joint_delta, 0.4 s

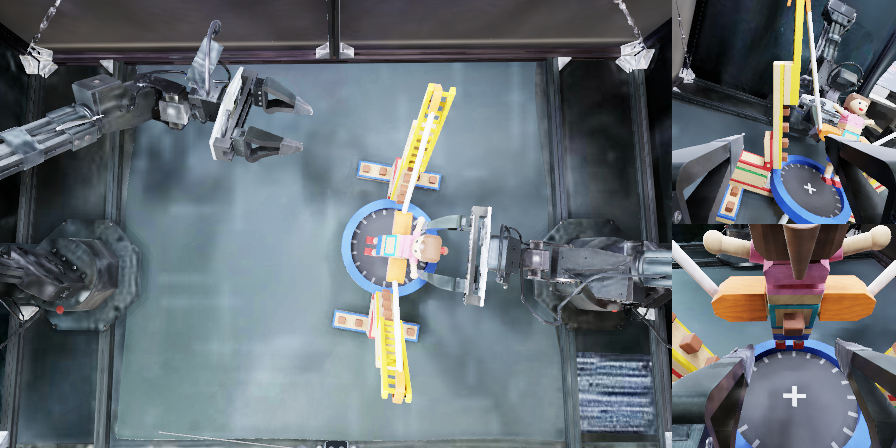R joints -7 -20 75 1 -47 -2, 38 -126 158, 12 98 -17, 99 -12 2, 57. L joints 52 7 34 71 -69 -68, 210 49 235, -17 -98 -1, -91 16 39, 61. Camera 0 -7 853, 11 1 -99, 0 -100 -1

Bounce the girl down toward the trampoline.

R499746501488122513501 L500500500500500500501
